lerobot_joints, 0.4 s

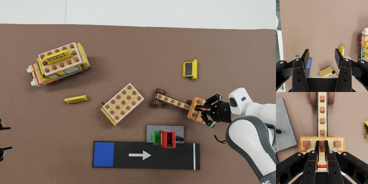R joints -16 -8 22 -141 47 138 -96, 497 -266 126, 17 47 -87, 94 -35 -1, 13. L joints 7 -32 -8 -132 -5 101 -95, 391 410 292, 0 -1 -100, 99 17 0, 58. Camera 450 10 878, 15 -2 -99, 0 -100 2
{"right_j1.pos": -15.7, "right_j2.pos": -8.4, "right_j3.pos": 22.2, "right_j4.pos": -140.5, "right_j5.pos": 47.3, "right_j6.pos": 137.8, "right_j7.pos": -95.9, "right_grip.pos": 15, "left_j1.pos": 6.9, "left_j2.pos": -31.6, "left_j3.pos": -8.0, "left_j4.pos": -131.8, "left_j5.pos": -4.7, "left_j6.pos": 101.2, "left_j7.pos": -95.4, "left_grip.pos": 66}

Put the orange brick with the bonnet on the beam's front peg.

{"right_j1.pos": -15.7, "right_j2.pos": -8.0, "right_j3.pos": 22.2, "right_j4.pos": -140.7, "right_j5.pos": 47.5, "right_j6.pos": 138.4, "right_j7.pos": -96.3, "right_grip.pos": 0, "left_j1.pos": 6.9, "left_j2.pos": -31.6, "left_j3.pos": -8.0, "left_j4.pos": -131.8, "left_j5.pos": -4.7, "left_j6.pos": 101.2, "left_j7.pos": -95.4, "left_grip.pos": 66}
